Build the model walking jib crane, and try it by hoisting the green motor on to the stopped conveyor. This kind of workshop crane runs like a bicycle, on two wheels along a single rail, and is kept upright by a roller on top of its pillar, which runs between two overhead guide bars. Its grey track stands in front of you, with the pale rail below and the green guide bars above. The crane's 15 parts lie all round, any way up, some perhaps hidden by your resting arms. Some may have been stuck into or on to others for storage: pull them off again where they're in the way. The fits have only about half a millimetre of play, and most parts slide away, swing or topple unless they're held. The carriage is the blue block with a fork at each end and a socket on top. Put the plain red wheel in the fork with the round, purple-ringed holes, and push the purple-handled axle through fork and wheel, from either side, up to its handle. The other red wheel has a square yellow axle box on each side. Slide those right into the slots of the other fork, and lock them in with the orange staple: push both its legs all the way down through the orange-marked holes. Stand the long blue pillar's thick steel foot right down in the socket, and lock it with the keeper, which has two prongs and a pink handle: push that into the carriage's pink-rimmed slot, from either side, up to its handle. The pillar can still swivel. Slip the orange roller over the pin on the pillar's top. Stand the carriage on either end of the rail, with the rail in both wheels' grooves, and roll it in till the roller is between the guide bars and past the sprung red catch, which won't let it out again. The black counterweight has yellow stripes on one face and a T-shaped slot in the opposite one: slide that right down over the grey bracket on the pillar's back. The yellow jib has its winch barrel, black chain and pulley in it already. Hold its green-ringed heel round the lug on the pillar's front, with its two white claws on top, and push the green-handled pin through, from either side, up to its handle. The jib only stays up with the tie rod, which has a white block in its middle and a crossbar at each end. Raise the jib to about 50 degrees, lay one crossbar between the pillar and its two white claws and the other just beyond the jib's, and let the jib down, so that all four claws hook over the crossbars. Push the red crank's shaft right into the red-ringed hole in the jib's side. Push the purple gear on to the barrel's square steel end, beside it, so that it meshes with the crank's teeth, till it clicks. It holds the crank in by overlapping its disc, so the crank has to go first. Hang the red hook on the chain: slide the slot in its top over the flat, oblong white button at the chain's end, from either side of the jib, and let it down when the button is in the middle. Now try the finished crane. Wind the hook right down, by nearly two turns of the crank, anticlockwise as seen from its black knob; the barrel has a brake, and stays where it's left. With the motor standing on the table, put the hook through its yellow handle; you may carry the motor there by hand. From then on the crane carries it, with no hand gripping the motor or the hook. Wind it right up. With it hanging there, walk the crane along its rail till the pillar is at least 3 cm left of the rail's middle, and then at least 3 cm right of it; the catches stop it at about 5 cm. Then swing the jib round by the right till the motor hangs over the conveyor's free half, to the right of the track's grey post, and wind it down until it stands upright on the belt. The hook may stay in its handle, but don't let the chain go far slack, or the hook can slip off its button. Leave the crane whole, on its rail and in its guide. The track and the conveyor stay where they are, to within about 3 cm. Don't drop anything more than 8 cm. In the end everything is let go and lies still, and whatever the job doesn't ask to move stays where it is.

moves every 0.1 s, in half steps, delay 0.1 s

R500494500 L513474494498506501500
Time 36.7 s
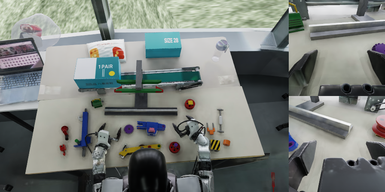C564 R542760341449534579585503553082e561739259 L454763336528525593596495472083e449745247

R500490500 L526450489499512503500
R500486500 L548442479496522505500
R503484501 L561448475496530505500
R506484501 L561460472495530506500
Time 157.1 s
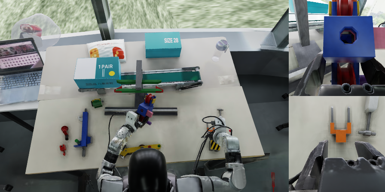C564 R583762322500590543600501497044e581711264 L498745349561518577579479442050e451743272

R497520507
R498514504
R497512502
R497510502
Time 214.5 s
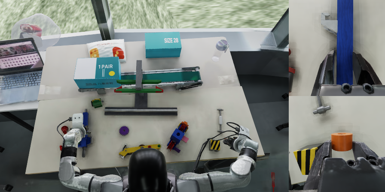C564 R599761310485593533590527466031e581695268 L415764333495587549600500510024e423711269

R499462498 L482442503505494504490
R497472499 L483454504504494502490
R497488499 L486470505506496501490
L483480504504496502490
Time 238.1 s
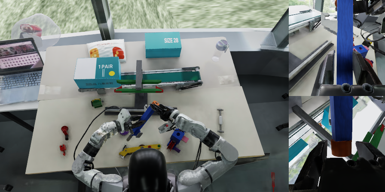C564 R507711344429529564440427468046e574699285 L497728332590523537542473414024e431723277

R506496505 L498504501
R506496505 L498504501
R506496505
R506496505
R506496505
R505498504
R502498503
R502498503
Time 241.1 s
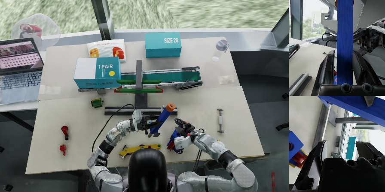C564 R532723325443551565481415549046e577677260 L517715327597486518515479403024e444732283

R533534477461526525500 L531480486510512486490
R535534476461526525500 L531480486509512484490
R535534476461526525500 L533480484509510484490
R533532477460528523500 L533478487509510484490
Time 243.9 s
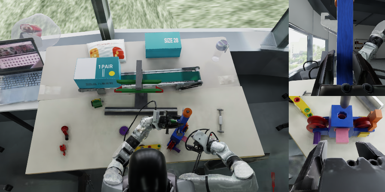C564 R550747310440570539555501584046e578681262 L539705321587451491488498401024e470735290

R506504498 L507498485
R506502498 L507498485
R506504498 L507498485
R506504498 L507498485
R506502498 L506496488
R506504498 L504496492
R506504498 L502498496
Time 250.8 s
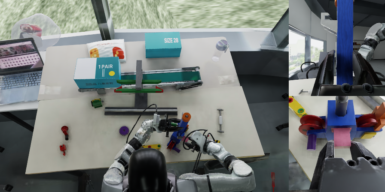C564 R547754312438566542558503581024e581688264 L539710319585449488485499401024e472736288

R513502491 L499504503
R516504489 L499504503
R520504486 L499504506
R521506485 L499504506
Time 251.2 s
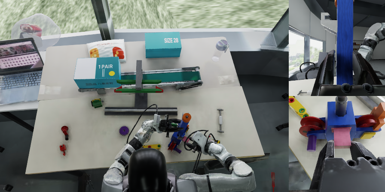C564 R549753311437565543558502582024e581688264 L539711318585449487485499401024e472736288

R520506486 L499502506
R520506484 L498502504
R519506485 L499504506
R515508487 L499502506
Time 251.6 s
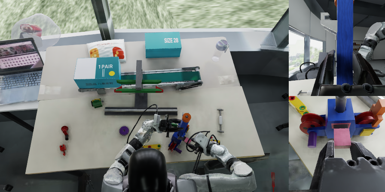C564 R551753310437565543557502582024e581687263 L539711318585449487485499401024e473736288

R510508490 L498500504
R509508492
R509508492
R509508492
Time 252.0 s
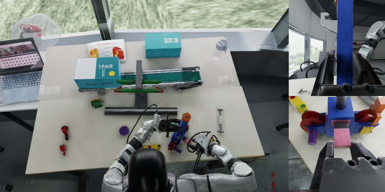C564 R551753309437565543557502582024e581687263 L539711319585449488485499401024e472736288

R509508492
R507508493
R507510493
R507508493
R507508493
R507508493
R505508494
R505508494
R505508494
R505508494
R505508494
R505508494
R505508494
R505508494
R504508495
R504506495
R504506495
R504506495
R504506495
R504506495
R504506495
R502504496 L502500499
R502504496 L503500498
R505502497 L505500497
R505500497 L505500497
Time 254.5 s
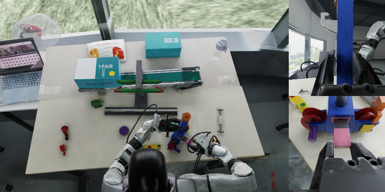C564 R552753309437565542558502582024e581686263 L539711319585449488485499401024e472736288

R507500495 L505502497
R508500494 L504502495
R510500493 L502502496
R508500494
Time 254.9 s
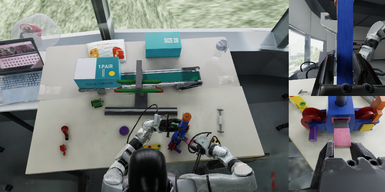C564 R553753308437565543558503581024e580686263 L540711318585449488485499401024e473736288

R507500495
R503500498 L500504500
L501504502
L500504500
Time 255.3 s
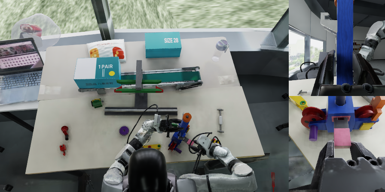C564 R553753308437565542558503581024e580686263 L540711318585449488485499401024e473736288

L501504502
L501504502
L501504502
L500504500
L500504500
hold
L501508502
R498500501 L501512502
L501518502
R496500501 L501520502
R494500502 L501516502
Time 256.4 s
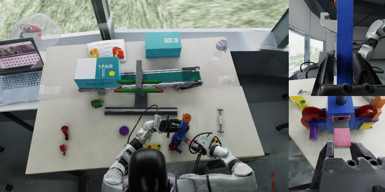C564 R553754308438566542558503581024e580686263 L540712318585449487485500401024e473737287

R494500502 L501516502
R495500503 L500518500
R494498502 L501518502
R494498502 L500518500
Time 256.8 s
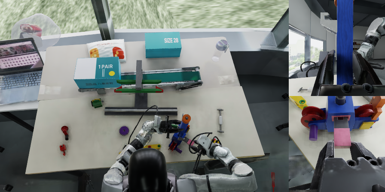C564 R553754308438566542558503581024e580686263 L540714318585449488485500401024e474737287

R495498503 L501518502
R495498503 L501516502
R495498503 L501516502
R495498503 L500516500
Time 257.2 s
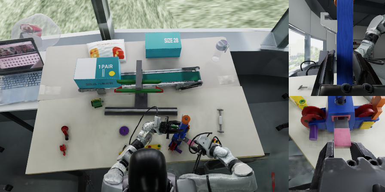C564 R553754307438566542558503581024e580686263 L540717318585449487485500401024e475737287

R495498503 L500514500
R495498503 L500514500
R494498502 L500514500
R494498502 L501516502
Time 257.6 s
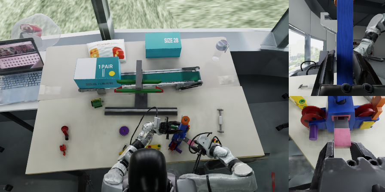C564 R553754308438566542558503581024e580686263 L540718318585448488486500401024e476737287

R500500500500500500490 L500500500500500500490
hold
hold
hold
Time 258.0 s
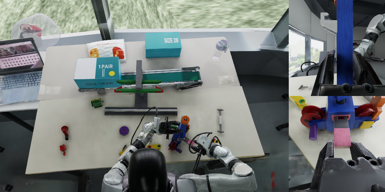C564 R554754308438566542558503581024e580686263 L540718318584448488486500401024e476737287

hold
hold
R498498501 L502502496
R498496501 L502502492
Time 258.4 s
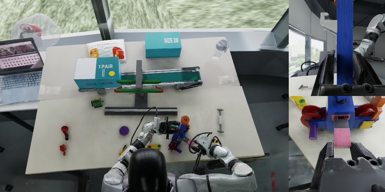C564 R554754308438566542558503581024e580686263 L540718318585448488486500401024e476737287

L504502492
L507504493
L506506498
R499498503 L506508498
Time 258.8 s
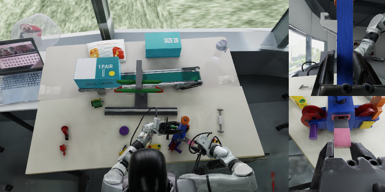C564 R554754307438567542558503581024e580686263 L540718318584448488487501401024e476737286

L502508499
R498498501 L501510497
R496498501 L501512497
R496498501 L499514496
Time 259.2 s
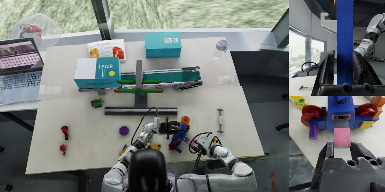C564 R554754307439567542559503581024e580686263 L540718318584447488486501401024e476737286

R497498502 L502516496
R500500500 L500500500500500500490
hold
hold
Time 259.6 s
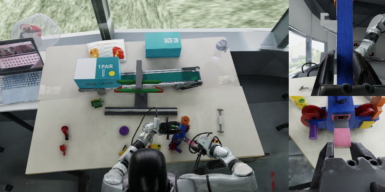C564 R554754307439567542559503581024e580686263 L540718318584447488487501401024e477737286

hold
hold
hold
R497500502 L503502501498500501490
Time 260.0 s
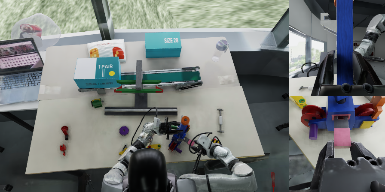C564 R554754307438567542559503581024e580686263 L540718318584447488486501401024e476737286

R495500503 L507500503496500505490
R495500503 L507500503
R495498503 L506502498
R495498503 L506502498
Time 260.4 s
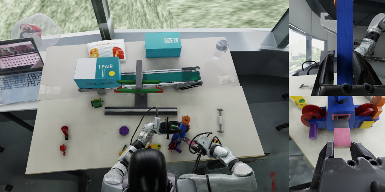C564 R554754307438567542559503581024e580686263 L540718319585449489487500401024e476737286

R496498505 L508504497499502503490
R498498504 L506504501497502499490
R498498504 L501502502496502498490
R498498504 L498500501497500495490
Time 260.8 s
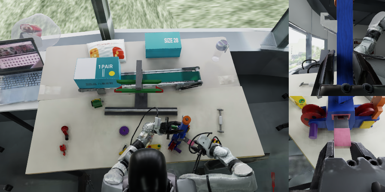C564 R554754307438567542559503581024e580686263 L541720319586450489487499401024e476737286

R496498505 L495496496500500493490
R498498504 L497498495501500494490
R498498504 L502498492503500498490
R498498504 L507500495
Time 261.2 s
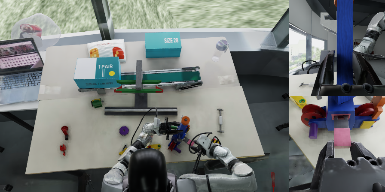C564 R553754307438567542559503581024e580686263 L540720318585449489487500401024e476737286

R498498504 L509500496499502503490
R498498504 L508502502
R497498502 L507502503494502502490
R498498504 L503502501496502498490
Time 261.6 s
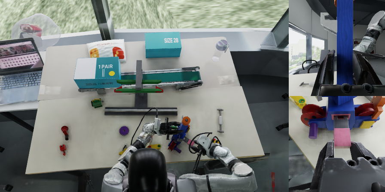C564 R554754307439567542559503581024e580686263 L540720318586450489487500401024e476737286

R498498504 L500504500
L501506497
L502508496
L503508498
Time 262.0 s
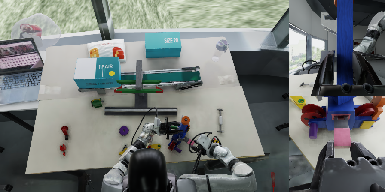C564 R554754308439567542559503581024e580686263 L540720319585449489487500401024e477737286

L503508498
L503508498
L505506497
L505506497
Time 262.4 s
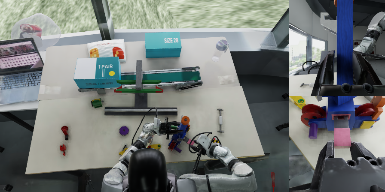C564 R554754308439567542559503581024e580686263 L540720319585448489488500401024e477736286

L505508497
L505508497
L505508497
L503508498
L503508498
L503506498
L503506498
L503506498
L503508498
L504508495
L503508498
L505506497
L505508497
L505506497
L503506498
L505508497
L505506497
L503506498
R500500500 L503508498
R500502500 L505506497
R498500501 L503506498
R499498503 L503506498
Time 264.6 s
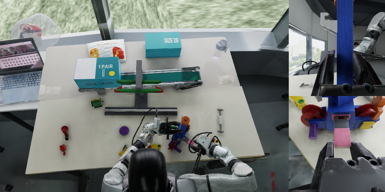C564 R553754308439567542559503581024e580686263 L540720319585448489487500401024e477736286

R501500504 L505506497
R500500507 L503508498
R499502506 L503506498
R498504504 L503506498
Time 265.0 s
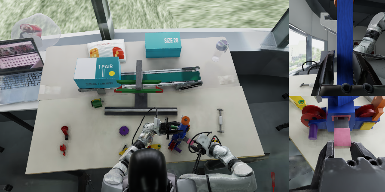C564 R553754308438567542558503581024e580686263 L540720319585448489487500401024e477736286

R497504502 L505506497
R496502501 L505508497
R492502503 L504506495
R490500507 L503506498
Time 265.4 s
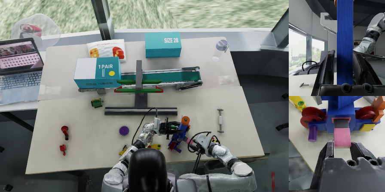C564 R552754309438566542559503581024e581687263 L540720319585448489487500401024e477736286

R493502507 L503506498
R491502508 L503506498
R491500511 L503506498
R491500508 L505506497
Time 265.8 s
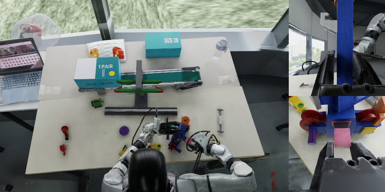C564 R551754310438566542558503581024e581687263 L540720319585448489487500401024e477736286

R496500508 L505506497
R497502507 L503506498
R497502507 L503506498
R496504505 L505506497
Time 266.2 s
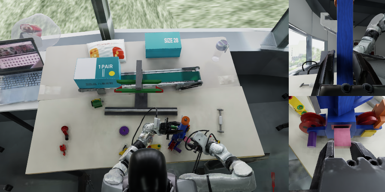C564 R549754311438567542558503581024e581687264 L540720319585448489487500401024e477736286

R497502502 L503506498
R496502501 L503506498
R497500502 L503506498
R497498502 L505506497
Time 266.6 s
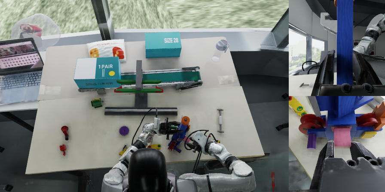C564 R549754311438566542559503581024e581688264 L540720319585448489487500401024e477736286

R498500504 L505506497
R499500506 L503506498
R499502506 L503506498
R499502506 L505506497
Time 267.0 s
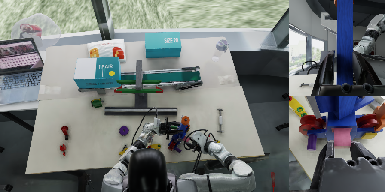C564 R548754312438567542558503581024e581688264 L540720319585448489487500401024e477736286

R498504504 L505506497
R500500500 L505508497
L504506495
L505506497
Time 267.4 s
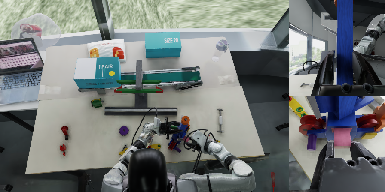C564 R548754312438567542558503581024e581688264 L540720319585448490488500401024e477736286

L505506497
L505506497
L505506497
L505506497
L505506497
L505506497
L503506498
L503506498
R500500500500498500516 L503506498
R500500500500498500516 L505506497
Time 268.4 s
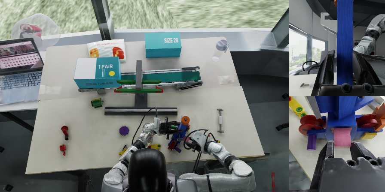C564 R548754312438567542559503581024e581688264 L540720319585448490488500401024e477736286

R501500502500500500513 L503506498
R504504502 L503506498
R504504502 L503506498
R504504499 L503506498
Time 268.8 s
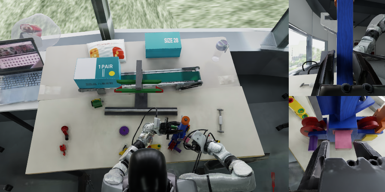C564 R547754312437566542558503582039e581688264 L540720319585448490487500401024e477736286

R506504501 L503506498
R506504501 L503506498
R506504501 L503506498
R506504501 L503506498
R506504501 L503506498
R506504501 L503506498
R506504501 L503506498
R506504501 L503506498
L502506496
L502506496
L502506496
L501506497
L501504497
L502504499
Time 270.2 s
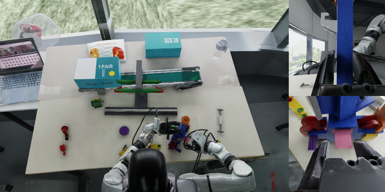C564 R548754312438566542558503581039e581688264 L540720319585448490488499401024e477736286

L502504499
L502504499
L502504499
R507502493 L499476498500500500490
R514506488 L496446498
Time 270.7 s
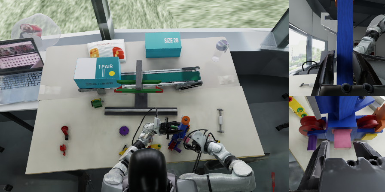C564 R548754312438566542558503581039e581688264 L540720319585448490487498401024e477737286

R512506489 L497444495503500498490
R515508487 L474436498505488494490
R516510484498500501500 L452430501506478491490
R516512484 L443428503509476492490
